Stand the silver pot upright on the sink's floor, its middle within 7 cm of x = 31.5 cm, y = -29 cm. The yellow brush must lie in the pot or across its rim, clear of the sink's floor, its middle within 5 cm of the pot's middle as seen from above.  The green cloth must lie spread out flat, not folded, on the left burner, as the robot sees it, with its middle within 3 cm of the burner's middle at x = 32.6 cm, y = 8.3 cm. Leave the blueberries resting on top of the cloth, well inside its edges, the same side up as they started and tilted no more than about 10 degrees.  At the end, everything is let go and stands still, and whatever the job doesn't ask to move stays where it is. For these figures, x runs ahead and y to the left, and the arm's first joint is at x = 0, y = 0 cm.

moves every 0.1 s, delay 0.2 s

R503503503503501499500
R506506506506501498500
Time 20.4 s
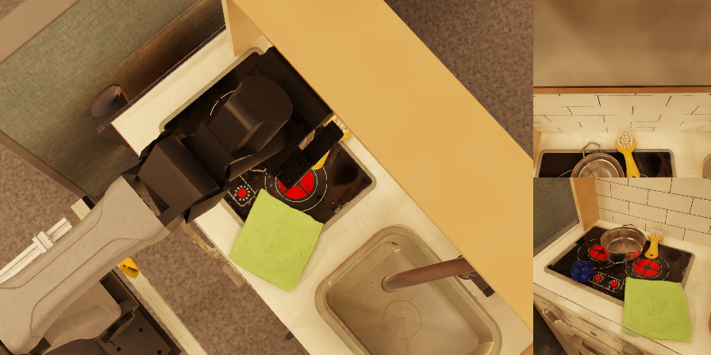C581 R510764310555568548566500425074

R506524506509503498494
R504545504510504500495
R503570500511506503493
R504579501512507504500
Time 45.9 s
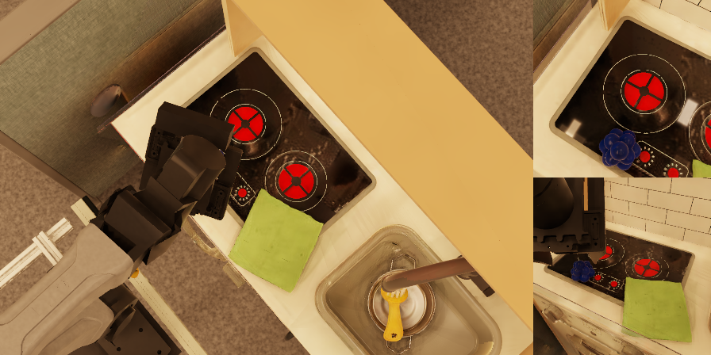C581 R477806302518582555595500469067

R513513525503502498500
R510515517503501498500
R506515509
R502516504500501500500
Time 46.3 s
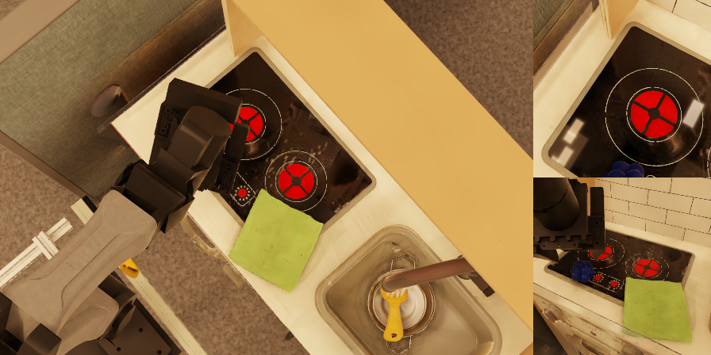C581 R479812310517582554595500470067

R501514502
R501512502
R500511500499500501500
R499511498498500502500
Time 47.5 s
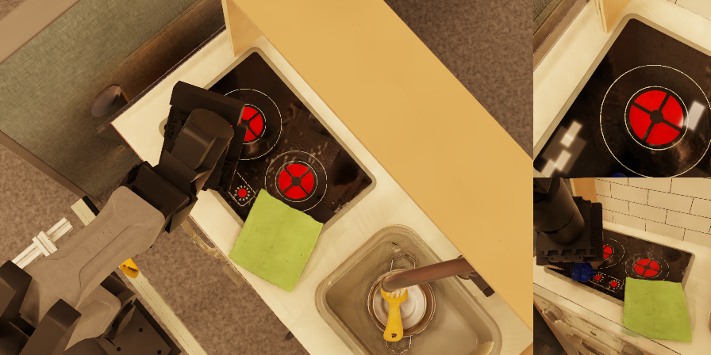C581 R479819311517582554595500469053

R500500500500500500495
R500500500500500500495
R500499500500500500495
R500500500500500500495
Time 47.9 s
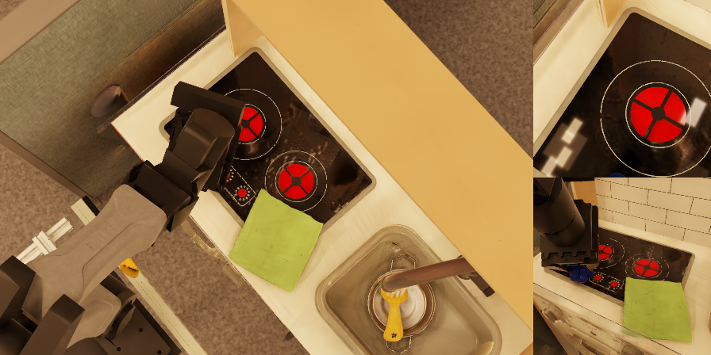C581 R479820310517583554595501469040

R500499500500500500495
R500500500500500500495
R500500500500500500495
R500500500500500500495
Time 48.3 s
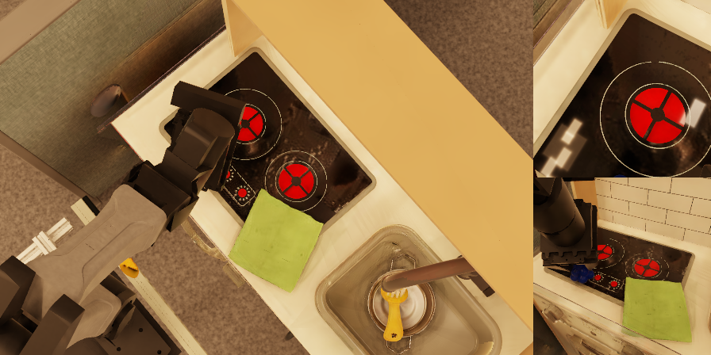C581 R479820310517583554595500469034

R500500500500500500495
R500500500500500500495
R497493495498500502508
R494487491496500503500
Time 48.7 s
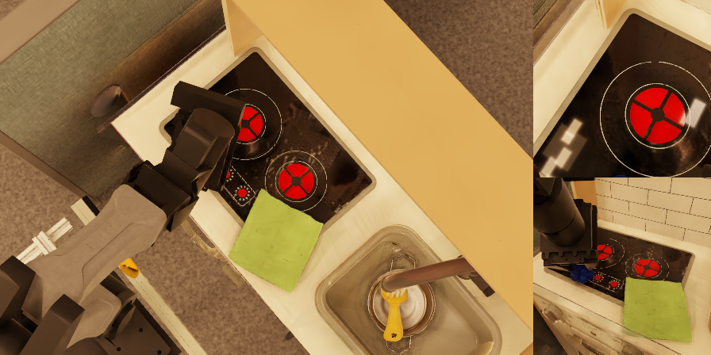C581 R479820310517583554595500469033

R497476493498500502500
R501467499501500499500
R503471503503500498500
R502481502
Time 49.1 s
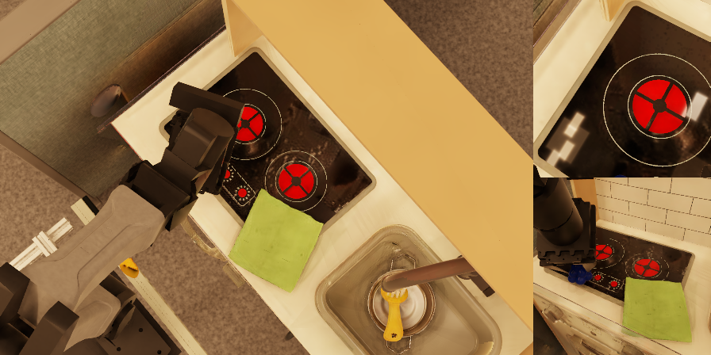C581 R478817309516584552595501469033

R500491498
R499493497
R500493499
R500492500
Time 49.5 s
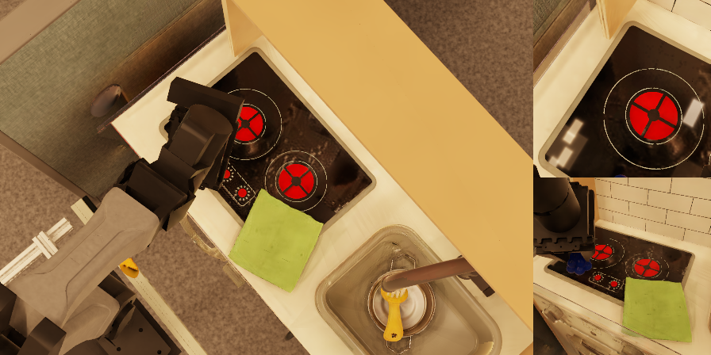C581 R479813310517583553595501469033

R501492501
R502492502
R501496501
R500499500
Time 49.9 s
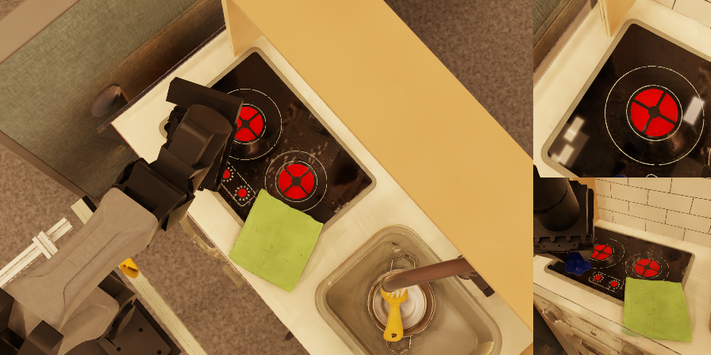C581 R478812309517583553595501469033

hold
hold
hold
hold
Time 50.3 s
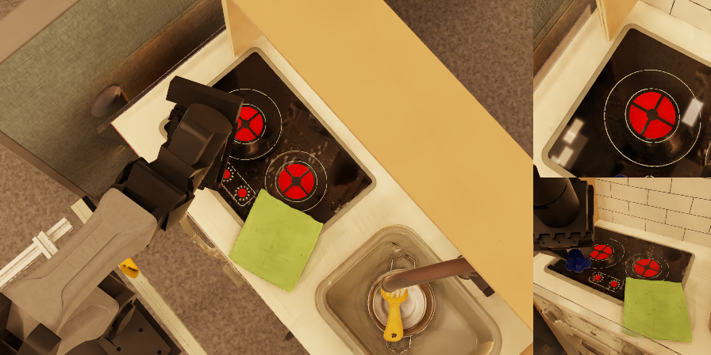C581 R479811310517583553595501469033

R501501495500497501500
R503502489499495501500
R514502475499493501500
R522502465499492501500
R533502453500493500500
R539501449501491500500
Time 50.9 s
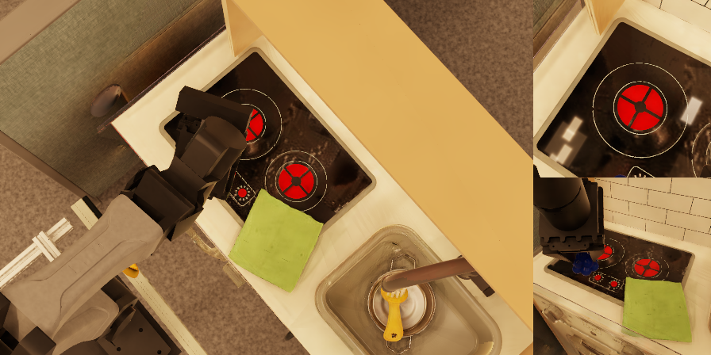C581 R483811304516583553595502469033

R542500453502492498500
R541502460501492497500
R527511476501492497500
R518518488501493498500
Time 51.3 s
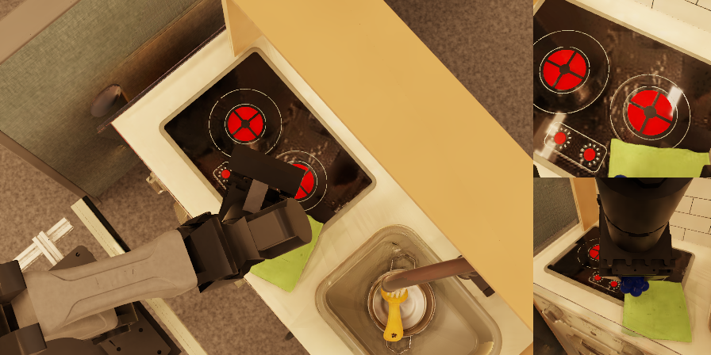C581 R499810286520583553593501464033

R506521497501494500500
R504520501501496499500
R502518501500498499500
R497519501500499501500
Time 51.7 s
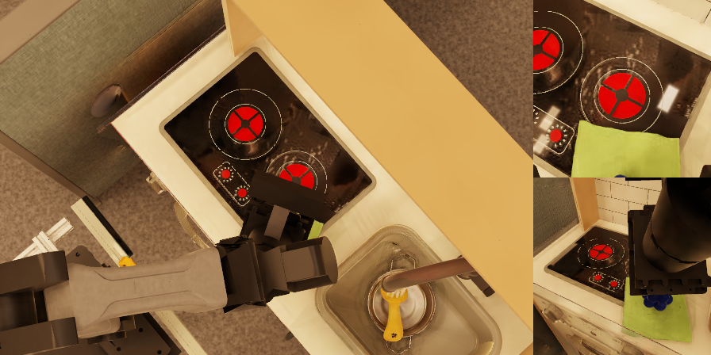C581 R504814281518582554595501468033

R496517501500499502533
R496514501500499502533
R498512501500499501522
R498512501
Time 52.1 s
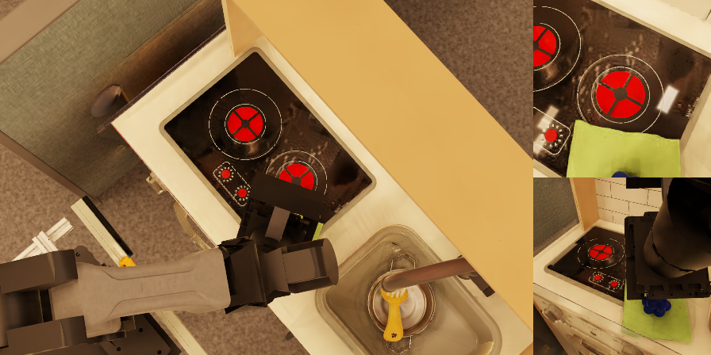C581 R504816281517582554595501468055

R498512501
R497512501
R497510501
R499505501
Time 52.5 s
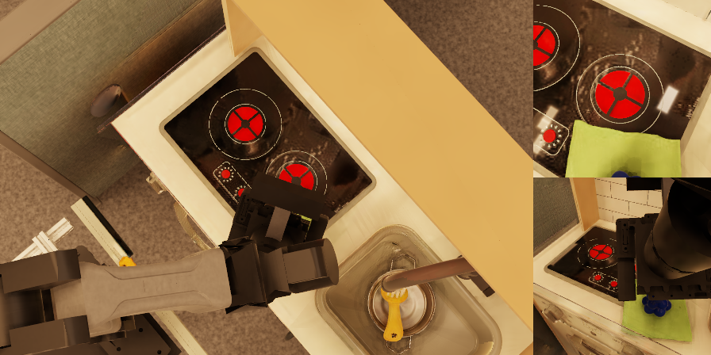C581 R504817281517582554595501468067

R501501501
hold
hold
hold
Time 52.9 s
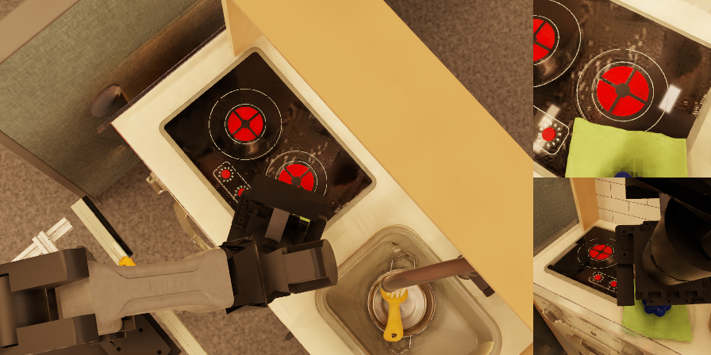C581 R504818281517582554595501469067

hold
R501502500
R503504501500500499500
R503507501
R502508500
R502508500
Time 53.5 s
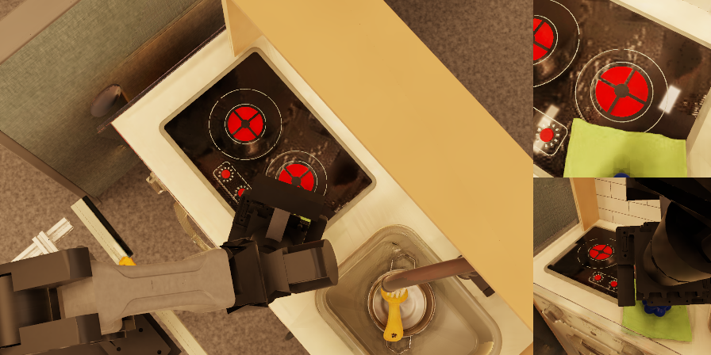C581 R504819281517582554595501469067

R502507500500502499500
R502504506
R499504512499504501500
R495504524499504501500
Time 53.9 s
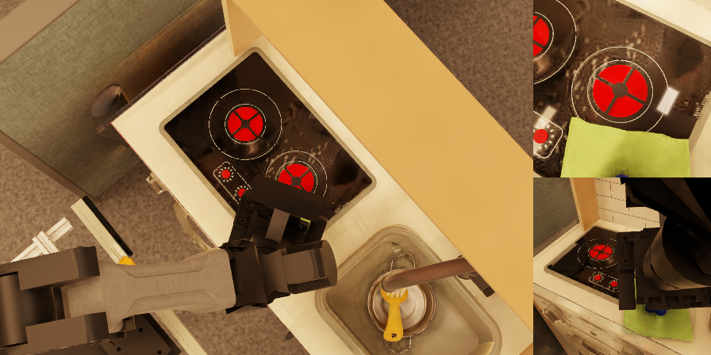C581 R505821281518582555595500469067

R491504531498505502500
R489504533498506502500
R488504532497507502500
R489504530497508502500
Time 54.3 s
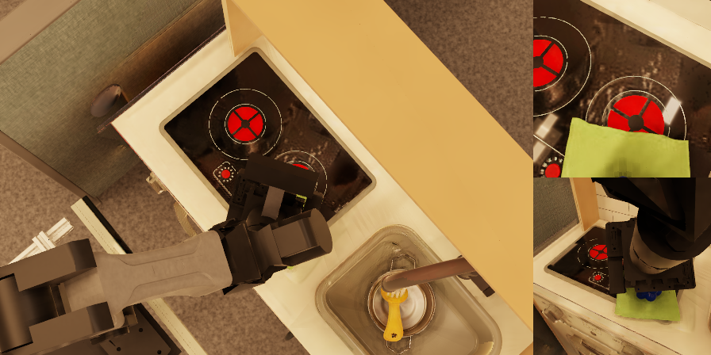C581 R503821291518580557596499472067

R490504530497509502500
R491504530497509502500
R492504531497509502500
R492504532497508503500
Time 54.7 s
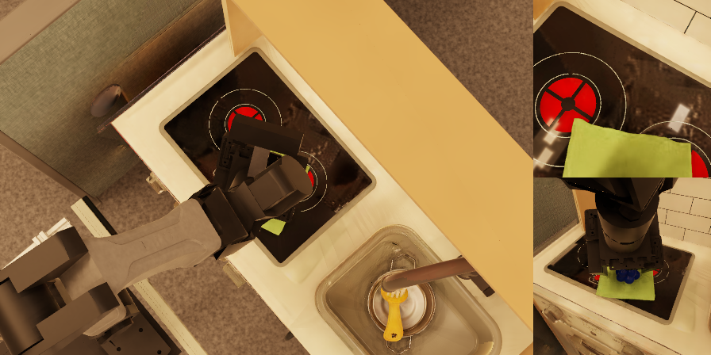C581 R498821303517580557596499472067

R492505532496508503500
R491505532496507503500
R490505531496507503500
R490506524495506503500
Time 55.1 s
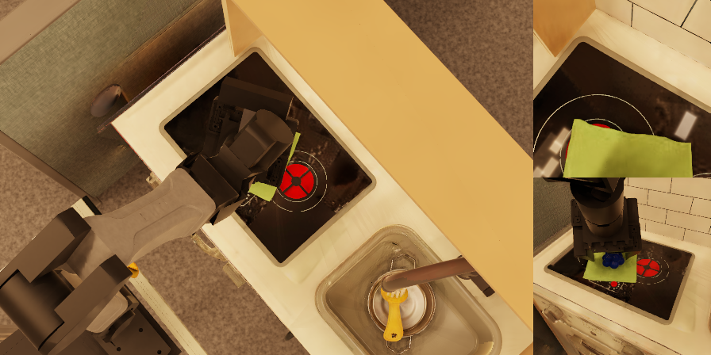C581 R495821316517580558596499472067

R490508517494505504500
R492504505493505504500
R493500496493504505500
R493491490493504505500
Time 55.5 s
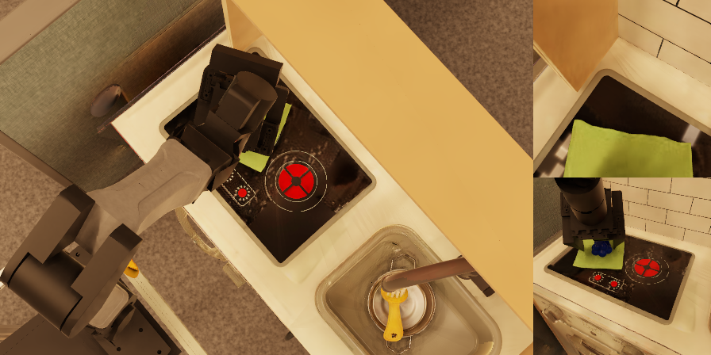C581 R492821326517580557596500472067

R494483489493504505500
R496474491494504503500
R498465495496503501500
R503462501500503499500
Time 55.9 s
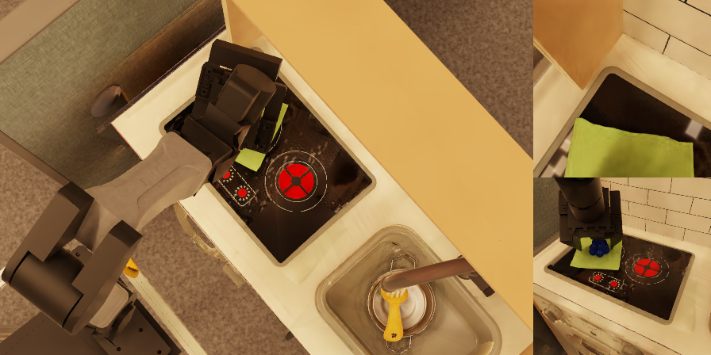C581 R490820325514583554596502472067

R505464505502503498500
R504475502501503498500
R502483499499503499500
R501486498499503499500
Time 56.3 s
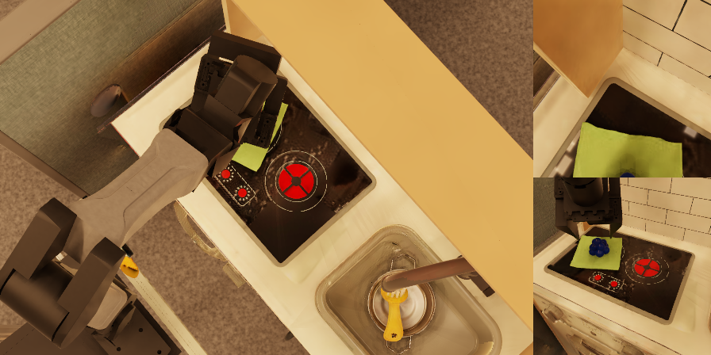C581 R491813326515583554596502472067

R502485499500503499500
R503485501500503498500
R503485501500503498500
R503486502501503498500
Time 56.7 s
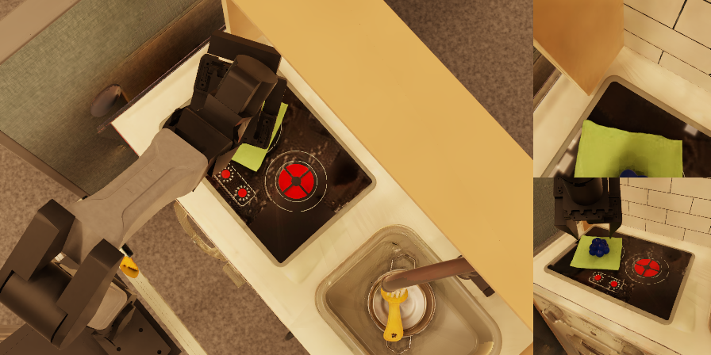C581 R490813325514583553596502471067

R502491501
R501497499
R500501498
R500502499
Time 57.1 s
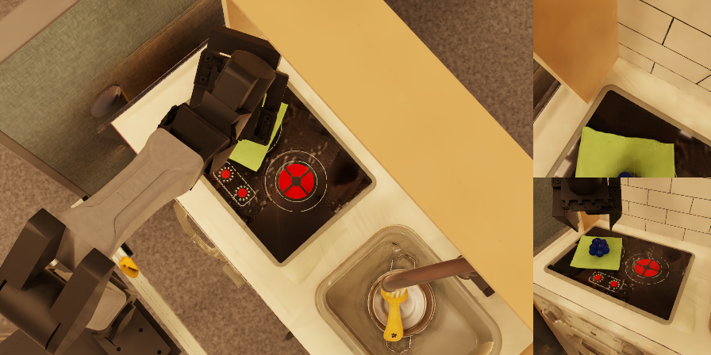C581 R491809326517582554595501469067

hold
hold
R496499493498502502500
R492497484496505503500
R485488469494510503500
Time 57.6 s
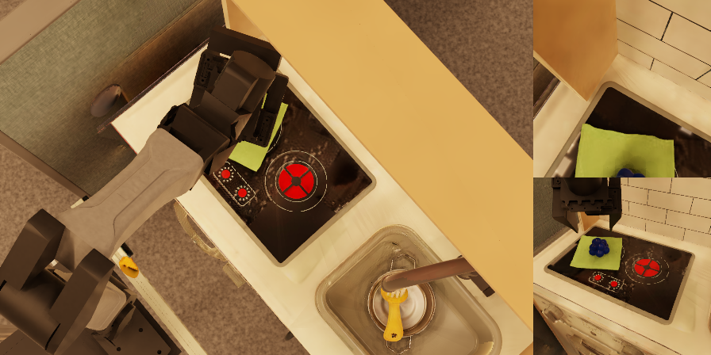C581 R491809325517583553595501469067

R480478458494513503500
R476473453494515503500
R473477450493515504500
R477488460494511504500
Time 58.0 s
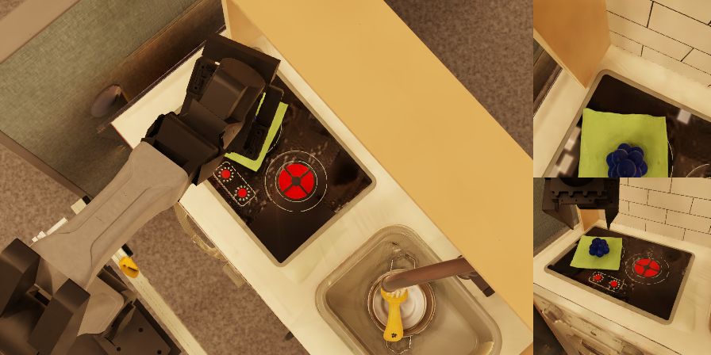C581 R488801319521583551592501460067

R484495472495507503500
R490503483496504503500
R493507490496502503500
R495507493497501502500
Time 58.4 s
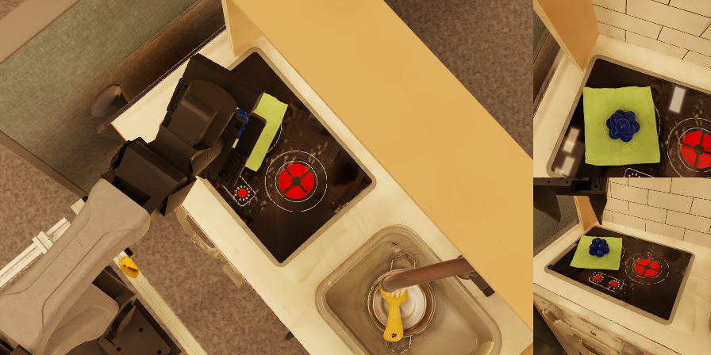C581 R484793309527584548587500451067

R496506495
R497506496
R497506497
R498506497
